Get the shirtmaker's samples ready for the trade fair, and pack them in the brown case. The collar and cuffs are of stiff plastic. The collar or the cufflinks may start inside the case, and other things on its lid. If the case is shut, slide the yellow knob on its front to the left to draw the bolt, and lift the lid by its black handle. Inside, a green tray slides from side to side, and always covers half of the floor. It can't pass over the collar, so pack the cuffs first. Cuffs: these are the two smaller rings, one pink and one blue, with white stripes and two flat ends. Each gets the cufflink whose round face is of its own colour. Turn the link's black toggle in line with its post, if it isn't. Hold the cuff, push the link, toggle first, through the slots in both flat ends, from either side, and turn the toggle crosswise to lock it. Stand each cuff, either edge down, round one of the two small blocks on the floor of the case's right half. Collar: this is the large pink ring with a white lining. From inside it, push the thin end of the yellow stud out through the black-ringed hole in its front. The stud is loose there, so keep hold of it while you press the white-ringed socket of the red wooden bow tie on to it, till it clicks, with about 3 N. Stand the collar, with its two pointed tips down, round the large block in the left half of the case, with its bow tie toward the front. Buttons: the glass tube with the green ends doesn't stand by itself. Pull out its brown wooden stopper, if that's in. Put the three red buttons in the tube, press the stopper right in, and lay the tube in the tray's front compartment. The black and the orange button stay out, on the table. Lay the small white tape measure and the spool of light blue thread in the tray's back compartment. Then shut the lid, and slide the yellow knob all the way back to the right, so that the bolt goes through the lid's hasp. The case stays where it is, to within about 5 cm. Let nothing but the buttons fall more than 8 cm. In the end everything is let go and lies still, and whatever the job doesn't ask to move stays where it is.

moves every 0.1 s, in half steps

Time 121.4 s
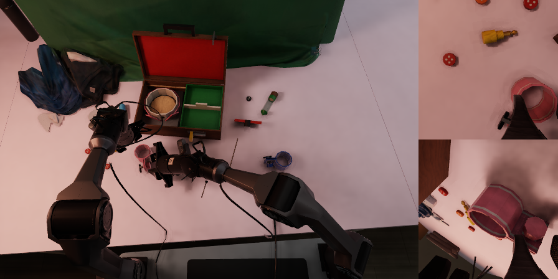C565 R448718328429567521524551417029 L434703343487598517574498567033

R554468502496498502500 L522490578513508515500
R561460515494498506500 L522494580513508515500
R567458521491498507500 L522498582515508515500
R573458519489496507500 L524502584515508515500
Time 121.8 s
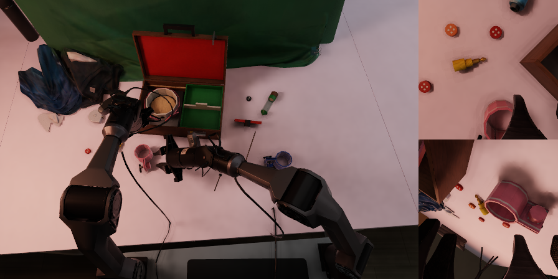C565 R457708331425564520520550416029 L437702356481595525578499563033

R575460518487494509500 L526508586517508515500
R575462516487492509500 L526512588517510515500
R575464516485492511500 L525514590519510513500
R550482504489492507500 L518512561513508509500
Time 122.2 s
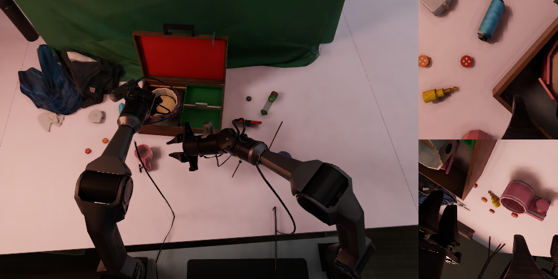C565 R468700336421559517517548414029 L441703368475591533581500559033

R552484504489492507500 L515510547512506507500
R562482507487492509500 L513510541510504507500
R574474509485490511500 L515512543510504507500
R556484508487492509500 L512510533508504507500
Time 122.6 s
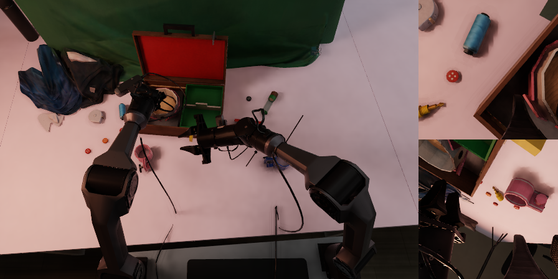C565 R477695339417555512516545412029 L443705374473589537582500558033

R556486506487492509500 L509508521506504504500
R564488507485492511500 L505504512
R576484510485490513500 L505504510
R556490506487492509500 L505504510
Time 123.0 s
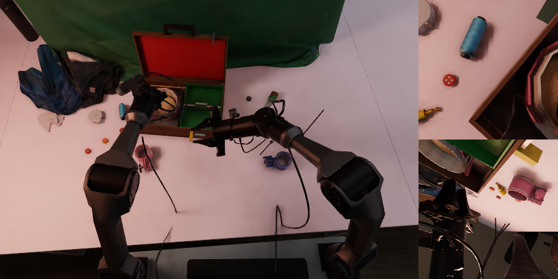C565 R487691343414550508515541410029 L443705375473588538582501557033

R554494504487492511500 L505504508
R554498502487492511500 L505504508
R556498502487492511500 L505504508
R552498504489492511500 L505504508
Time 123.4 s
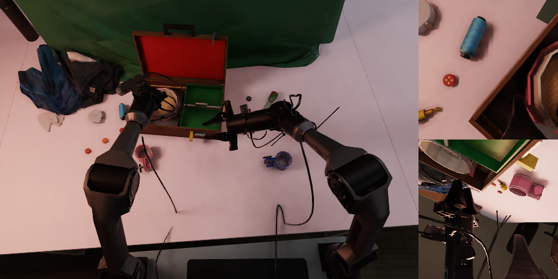C565 R496689346411546505515538409029 L443705375473588538582501557033

R542500499489492509500 L505504508
R527504492491494507500 L505504508
R521510491490494505500 L503504508
R521512491490494505500 L504504504
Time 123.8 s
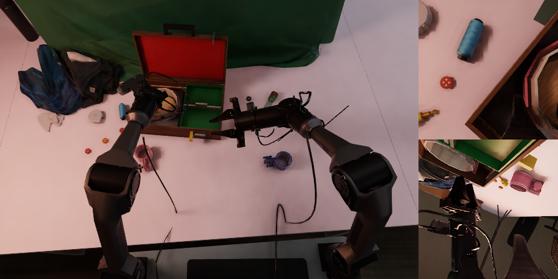C565 R500687347410543503515537408029 L443706376473588539582500557033

R523510494490494505500
R522514496490494503500
R520516495490494503500
R520516495490494503500
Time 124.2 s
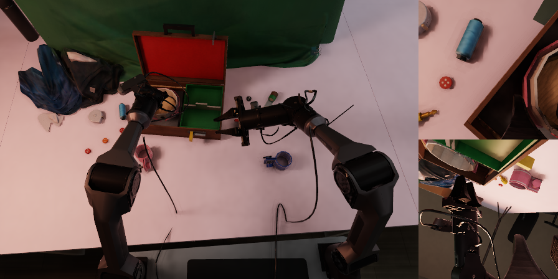C565 R503687348409541501514535407029 L443706376473588540582500557033

R516514495492494503500
R513514493494496504500
R507512490494496502500
R505512490494496502500
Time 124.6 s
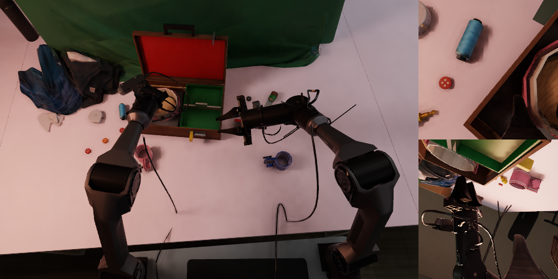C565 R505687349408540501514535407029 L444706376473588540582500557033

R503514490494496502500
R503512490494496502500
R505512490494496502500
R505514490494496502500
R505514490492496501500
R503512490492496501500
R503512490492496501500
R503514490492496501500
R503514490492496501500
R503512490494496502500
R503512490494496502500
R503514490492496501500
R503514490492496501500
R503514490492496501500
R503512490494496502500
R503512490492496501500
R503512492494496502500
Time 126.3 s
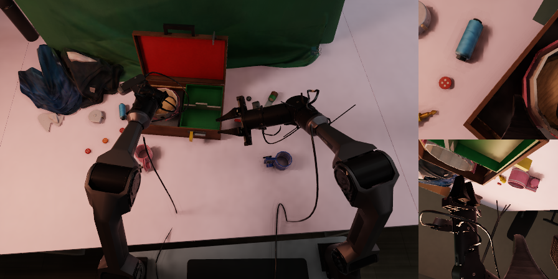C565 R505687348408540500515534407029 L444706376473588540582500557033

R505510492494498502500
R504510494
R504508494
R502508494
R502508494
R502508494 L498514506
R503508492 L495526510
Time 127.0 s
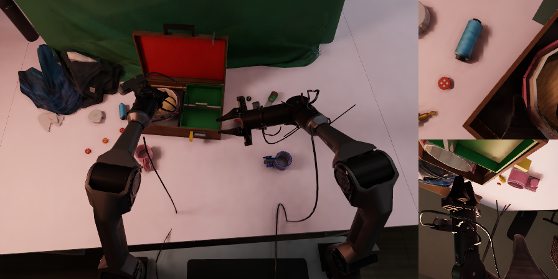C565 R505688348408540499515534407029 L444707377473588540583500556033

R503508492 L493534514
R502508494 L491532511
R502508496 L489528509498500498500
R502508496 L489520507
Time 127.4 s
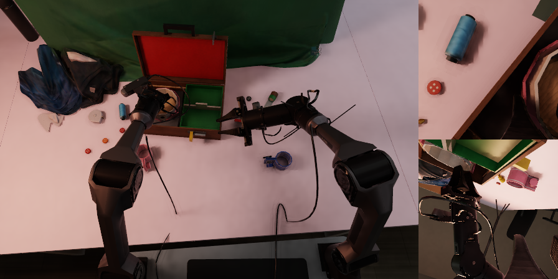C565 R505688348408540499515534407029 L444712378473588540583500556033

R502508496 L487516507
R502508496 L489514507
R502508496 L491516507
R502506496 L491516507
